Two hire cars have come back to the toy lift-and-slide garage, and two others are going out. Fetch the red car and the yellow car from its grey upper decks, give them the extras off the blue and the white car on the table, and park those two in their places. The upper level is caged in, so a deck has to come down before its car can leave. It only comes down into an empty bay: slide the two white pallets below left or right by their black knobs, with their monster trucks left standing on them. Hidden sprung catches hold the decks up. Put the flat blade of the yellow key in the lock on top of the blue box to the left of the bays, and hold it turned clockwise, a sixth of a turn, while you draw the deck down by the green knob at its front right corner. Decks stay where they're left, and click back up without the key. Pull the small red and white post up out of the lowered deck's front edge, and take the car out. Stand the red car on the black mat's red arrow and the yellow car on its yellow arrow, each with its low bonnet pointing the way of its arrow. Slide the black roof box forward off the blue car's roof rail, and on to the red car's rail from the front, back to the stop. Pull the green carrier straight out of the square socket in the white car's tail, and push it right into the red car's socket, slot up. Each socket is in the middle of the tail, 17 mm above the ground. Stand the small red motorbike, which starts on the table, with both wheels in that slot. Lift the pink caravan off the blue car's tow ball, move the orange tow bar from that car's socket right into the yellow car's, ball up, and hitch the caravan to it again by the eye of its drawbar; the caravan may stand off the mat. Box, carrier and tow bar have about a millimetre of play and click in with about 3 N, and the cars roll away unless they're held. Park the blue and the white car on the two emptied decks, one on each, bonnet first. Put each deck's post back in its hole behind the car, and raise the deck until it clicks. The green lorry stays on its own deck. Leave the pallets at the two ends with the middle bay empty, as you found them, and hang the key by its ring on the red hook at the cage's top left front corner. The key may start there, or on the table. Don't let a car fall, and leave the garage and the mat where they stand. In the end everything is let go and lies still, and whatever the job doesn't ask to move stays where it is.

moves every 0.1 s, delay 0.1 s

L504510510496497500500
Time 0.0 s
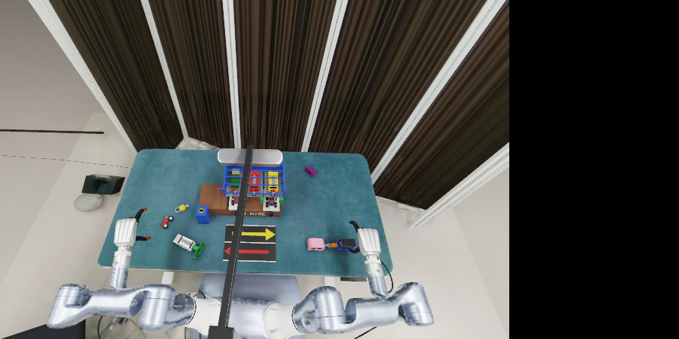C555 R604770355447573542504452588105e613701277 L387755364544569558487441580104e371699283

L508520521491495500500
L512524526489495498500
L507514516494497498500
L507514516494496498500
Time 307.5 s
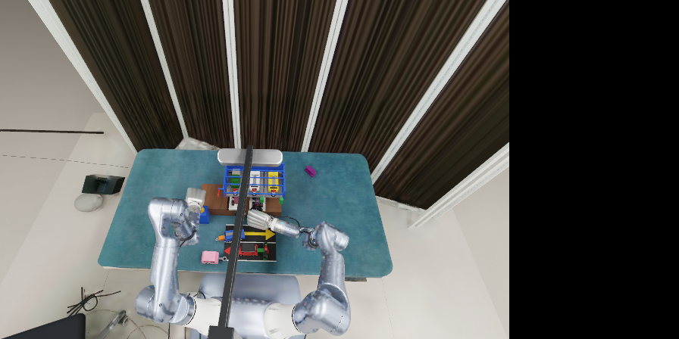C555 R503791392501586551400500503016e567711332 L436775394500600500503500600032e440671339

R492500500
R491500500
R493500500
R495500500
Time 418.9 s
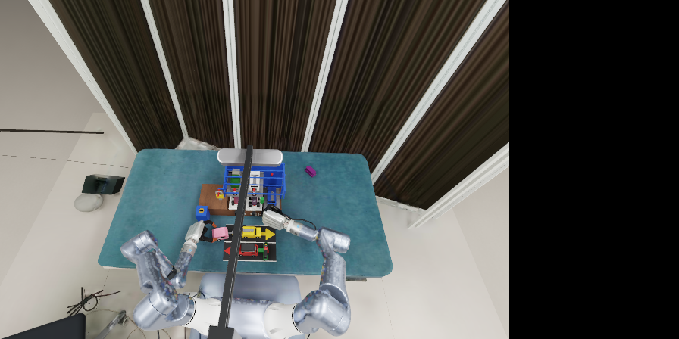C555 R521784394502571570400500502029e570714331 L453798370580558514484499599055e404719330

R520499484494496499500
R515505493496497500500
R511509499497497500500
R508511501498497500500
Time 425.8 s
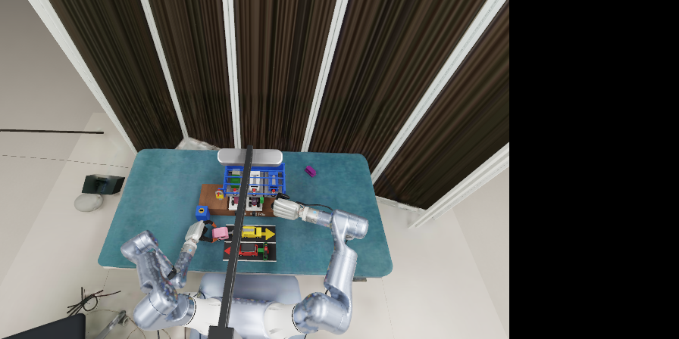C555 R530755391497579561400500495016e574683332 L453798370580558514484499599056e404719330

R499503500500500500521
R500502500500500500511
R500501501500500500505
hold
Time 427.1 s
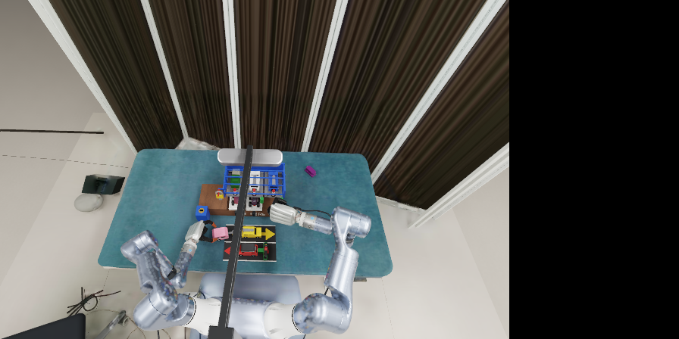C555 R525753383497579561400500496027e573677331 L453798370580558514484499599056e404719330

R478530493497502501500
R477530494497502501500
R477529495497501500500
R476528500497501500500
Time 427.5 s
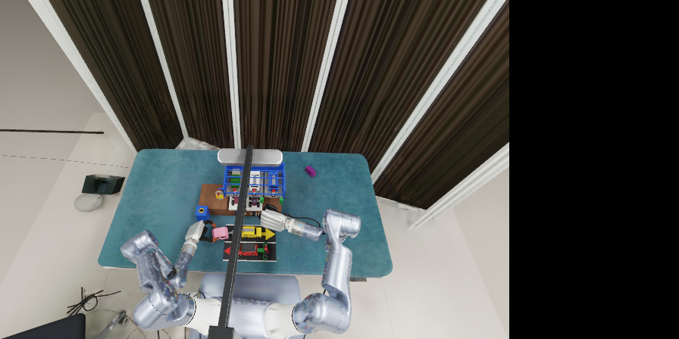C555 R516765381498581558400499499027e569686334 L453798370580558514484499599056e404719330

R475528503497502500500
R475527504497502500500
R476526508496501499500
R478524512496501499500
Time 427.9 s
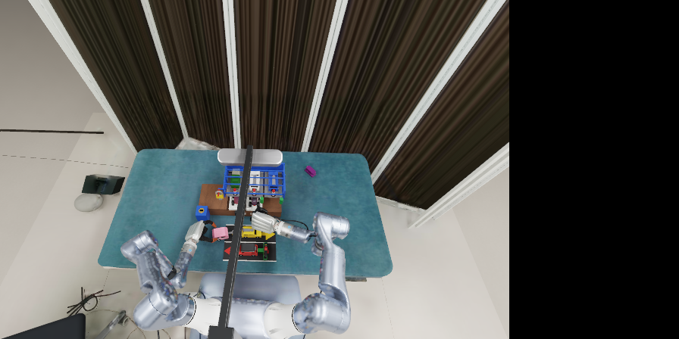C555 R507776383500584554400499502027e563695336 L453798370580558514484499599056e404719330

R480520513497501499500
R488513507
R493511506
R496513507
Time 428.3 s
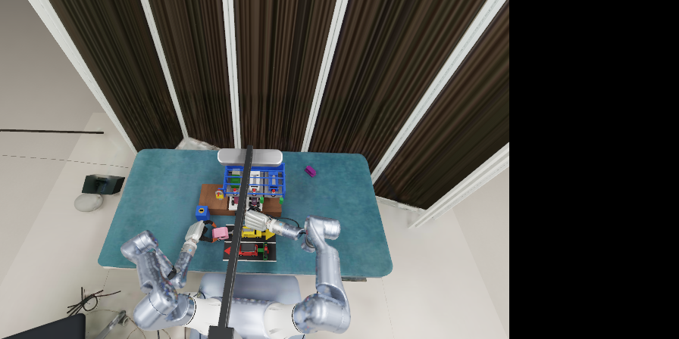C555 R501783388501586551400499503027e558701337 L453798370580558514484499599056e404719330

R496514507
R497512506499500499500
R498508503
R500506502
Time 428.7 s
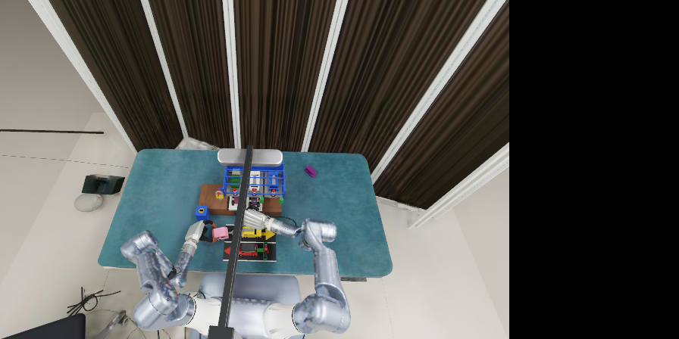C555 R499787390501587550400500503027e557705336 L453798370580558514484499599056e404719330

R500507502
R501508503
R501508503
R501507502
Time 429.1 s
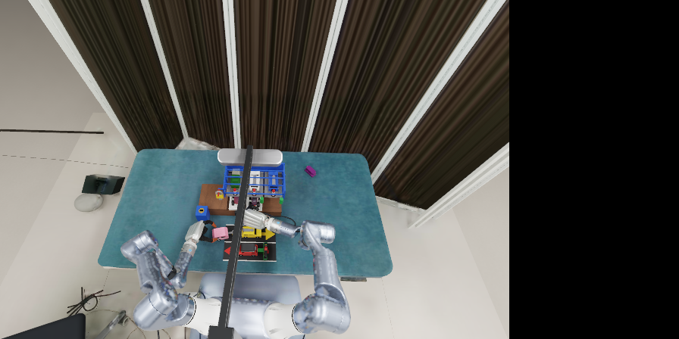C555 R499789392501587550400500503027e556708336 L453798370580558514484499599056e404719330

R500505501
R500504501
R501503500500500500475
R501503500500500500475
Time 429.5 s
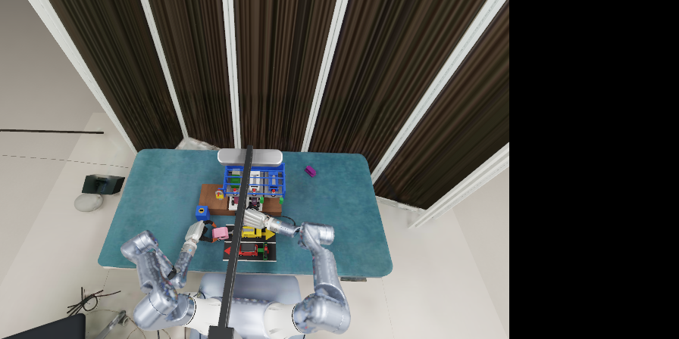C555 R499791393502587550400500504022e556710335 L453798370580558514484499599056e404719330

R500502499500500500494
R500501499500500500494
R500502499500500499494
hold
hold
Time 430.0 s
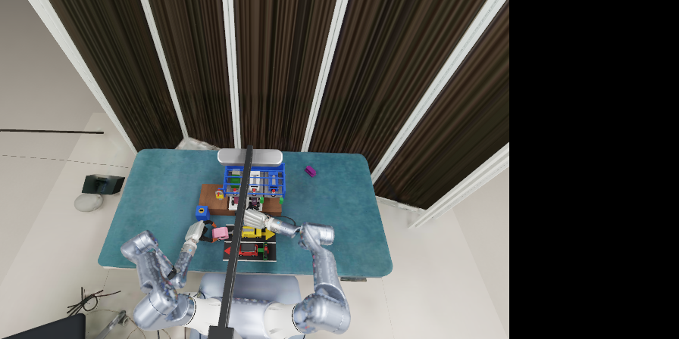C555 R499791393501586550400499504016e556710335 L453798370580558514484499599056e404719330

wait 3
R505501500
R509500500
R519500500
R526500500
R529500499
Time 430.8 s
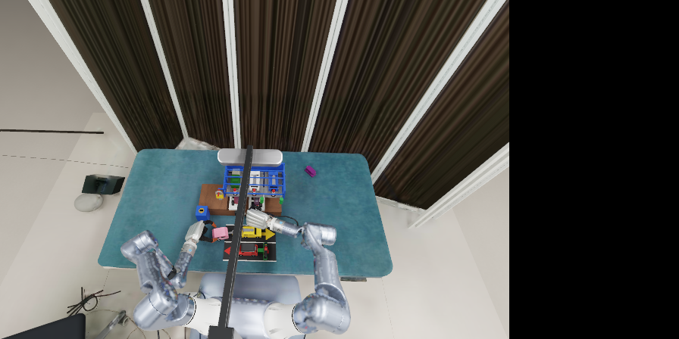C555 R504791393502586550400500504016e558710335 L453798370580558514484499599056e404719330

R528500499
R518500500
R515500500
R515500499
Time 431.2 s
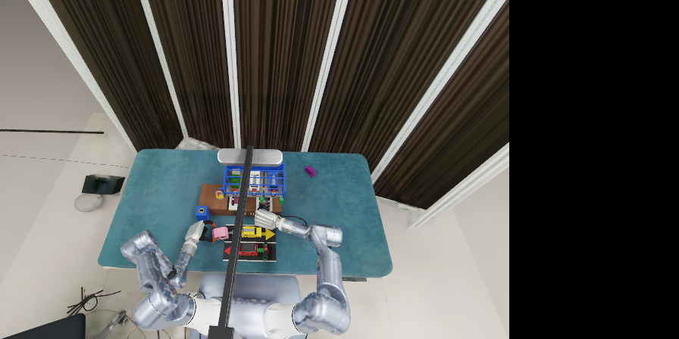C555 R512791392502586550400500504016e563710334 L453798370580558514484499599056e404719330

R516500499
R513500500
R509500500
R507500499
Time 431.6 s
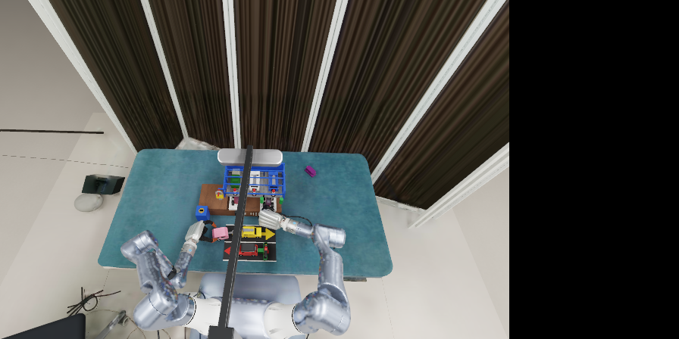C555 R517791392502586550400500504016e565711333 L453798370580558514484499599056e404719330

R508500499
R510500499
R508500499
R506500500
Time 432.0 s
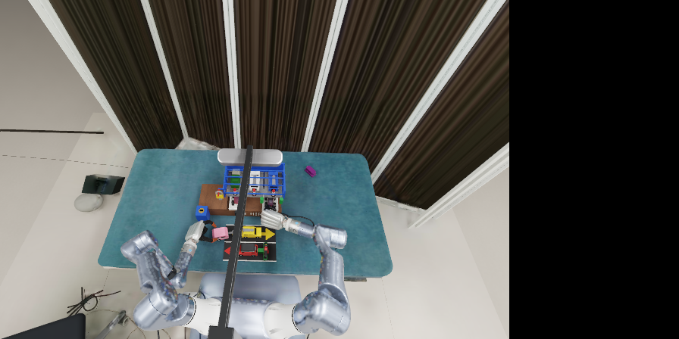C555 R519791392502586550400500504016e567711333 L453798370580558514484499599056e404719330

R505500499
R504500499
R503500499
R502500499
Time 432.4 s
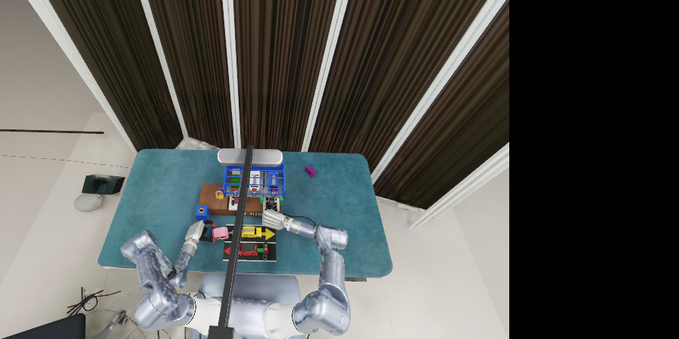C555 R521791392502586550400500504016e567711333 L453798370580558514484499599056e404719330

R502500499
R502500499
R502500500
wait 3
R501500499500500500520
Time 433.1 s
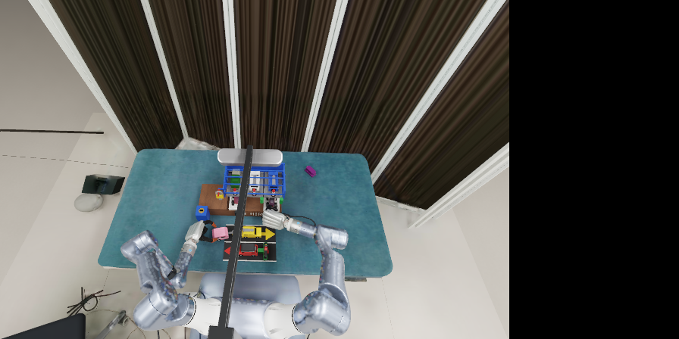C555 R521791392502586550400500504016e567711332 L453798370580558514484499599056e404719330

R501500499500500500520
R501500500500500500510
hold
hold
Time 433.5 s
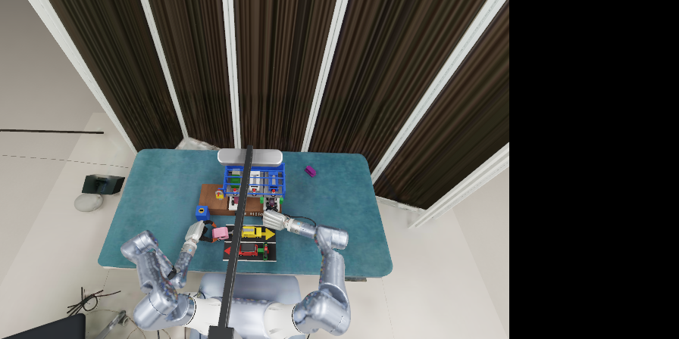C555 R521791392502587550400501503025e568710333 L453798370580558514484499599056e403719330

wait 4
R499490495 L490494490
R499481490 L481487481
R499485492 L483491486
R504487489 L485492486
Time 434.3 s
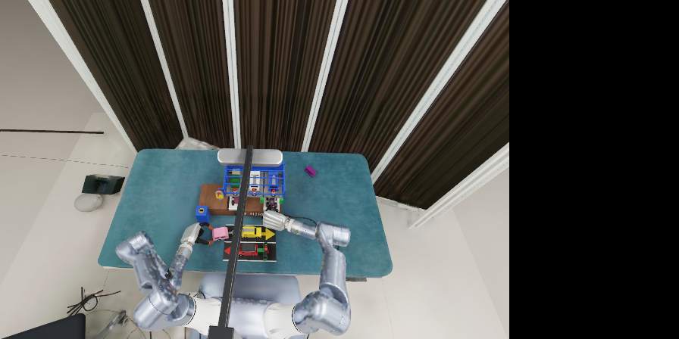C555 R521787389502586550400500503025e568706333 L448795366580559514484499599056e400717329

R508486484 L483490482
R507488486 L483492485
R509497489 L492496494
R511503490 L499499498
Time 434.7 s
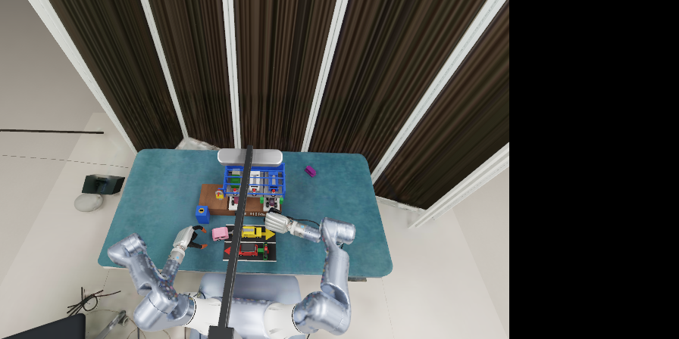C555 R523782384502586550400500504025e571700334 L442792361580559514484499599056e396715326

R512505490
R510504491
R508503493
R507503494
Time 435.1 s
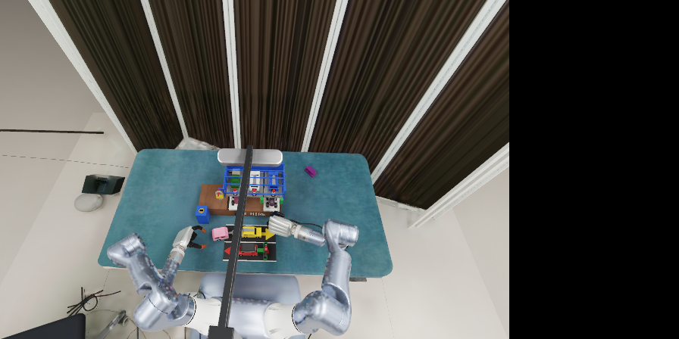C555 R527784381502586550400500504025e573701333 L442791361580558514484499599056e395715326

R506503495
R506503495
R506502495
R504502496
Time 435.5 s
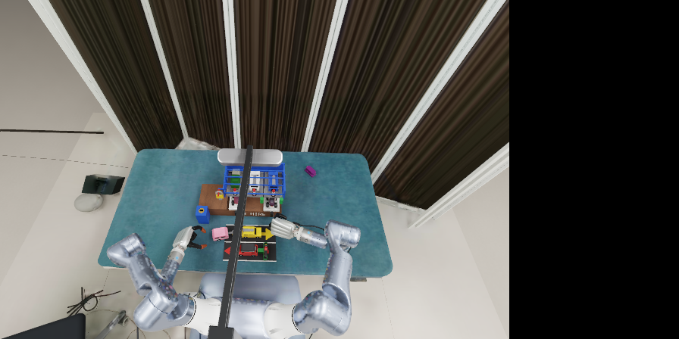C555 R530785379502587550400500504025e575702332 L442791361580559514484499599056e395715326

R502501498
hold
hold
hold
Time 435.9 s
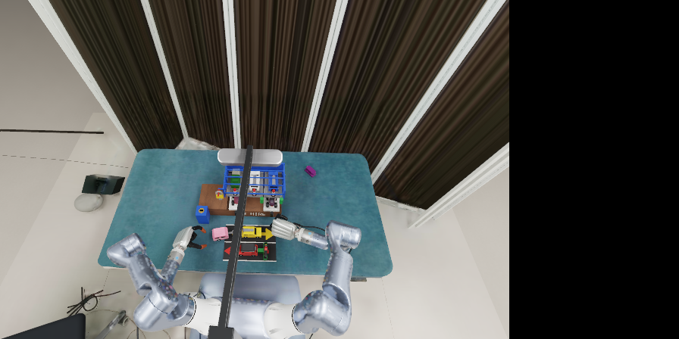C555 R530785378502587550400500504025e575703331 L442791361580559514484499599056e395715326

hold
hold
hold
hold
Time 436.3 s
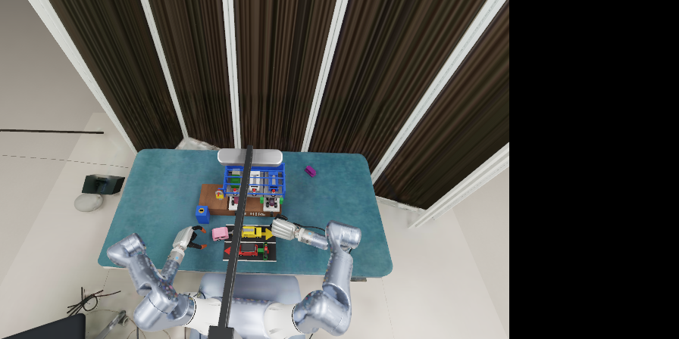C555 R530785378502586550400500503025e575703331 L442791361580559514484499599056e395715326

hold
hold
hold
hold
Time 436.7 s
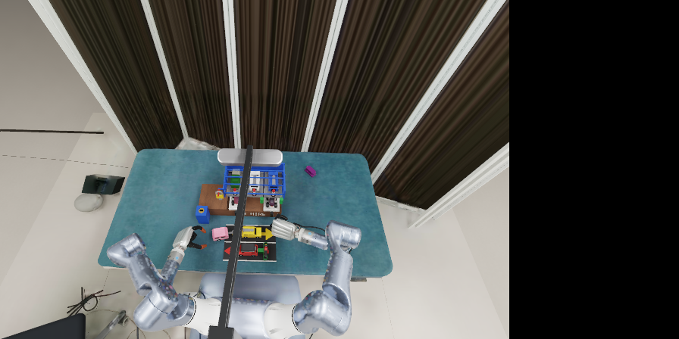C555 R530785378502586550400500503025e575703331 L442791361580559514484499599056e395715326

hold
hold
hold
hold
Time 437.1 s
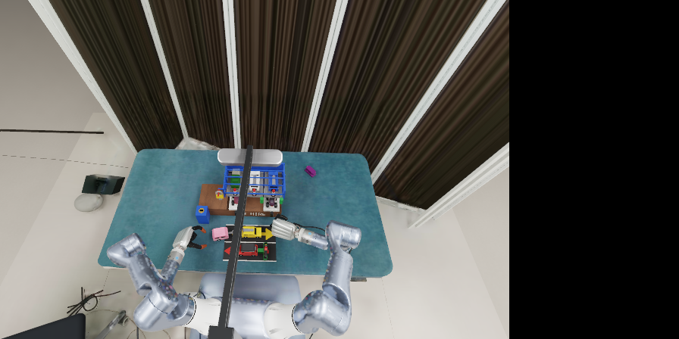C555 R530785378502586550400500503025e575703331 L442791361580559514484499599056e395715326

done
